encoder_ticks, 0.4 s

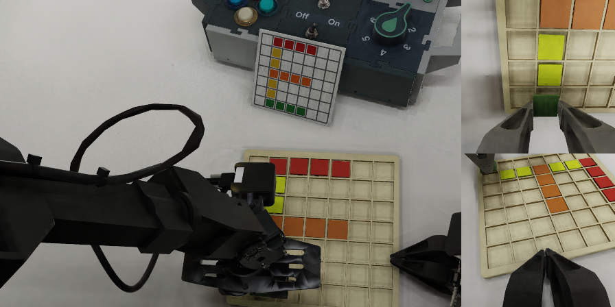R joints 9 43 67 -54 -67 -21, 190 -93 18, 23 81 -54, 96 -28 -1, 0. L joints -54 14 49 2 26 -54, 151 79 34, 1 -1 -100, -4 -100 1, 22. Camera 0 4 729, 42 16 -89, 7 -99 -14
2154,2541,2814,1436,1285,1812,0,1431,2208,2610,2074,2338,1430,22

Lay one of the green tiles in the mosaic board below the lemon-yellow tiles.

2156,2541,2812,1441,1295,1815,0,1423,2248,2598,2074,2317,1426,12
